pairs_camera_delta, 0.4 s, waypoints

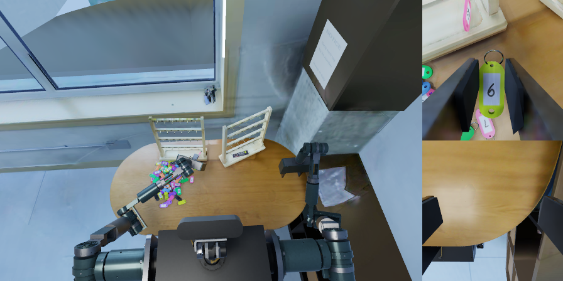R 418 178 1303, 3 52 86, 100 -7 1, 80. L -84 139 1478, 23 13 97, 92 31 -26, 20. Camera 1415, -2 -53 -85

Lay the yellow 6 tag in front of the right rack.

R: position x=+0 y=+0 z=+0 rotation rx=+0.0 ry=-0.1 rz=-0.1 grip=-1 | L: position x=+33 y=-16 z=-23 rotation rx=+7.8 ry=+7.9 rz=+7.2 grip=-5
